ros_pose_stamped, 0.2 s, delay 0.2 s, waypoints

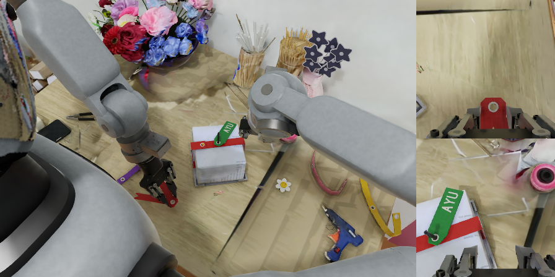R 459 -76 192, 36 18 -91, 34 -94 -5, 43. L 247 48 77, -4 -34 -94, -100 5 2, 29. Camera -14 -225 848, 50 31 -81, 52 -85 0
right_pose: {position: {x: 0.4587, y: -0.0762, z: 0.1922}, orientation: {x: -0.964, y: -0.166, z: -0.198, w: 0.061}}
right_gripper: {position: 0.0431}
left_pose: {position: {x: 0.2474, y: 0.0485, z: 0.0769}, orientation: {x: 0.678, y: -0.714, z: 0.112, w: 0.131}}
left_gripper: {position: 0.0292}

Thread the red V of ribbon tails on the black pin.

right_pose: {position: {x: 0.4637, y: -0.0983, z: 0.1885}, orientation: {x: -0.965, y: -0.153, z: -0.205, w: 0.062}}
right_gripper: {position: 0.0441}
left_pose: {position: {x: 0.2586, y: 0.0467, z: 0.0883}, orientation: {x: 0.705, y: -0.687, z: 0.122, w: 0.126}}
left_gripper: {position: 0.0222}
